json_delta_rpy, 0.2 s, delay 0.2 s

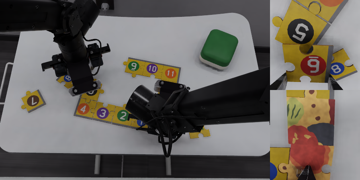R 213 -72 14, 28 -3 -96, -19 -98 -2, 0. L 355 146 41, 3 0 -100, -32 95 -1, 50. Camera -12 10 711, 42 -2 -91, 0 -100 2

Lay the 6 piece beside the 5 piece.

{"left": {"position": {"x": 7.8, "y": -7.3, "z": -5.5}, "rotation": {"roll": -0.4, "pitch": 0.0, "yaw": -5.8}, "grip": 0.45}}
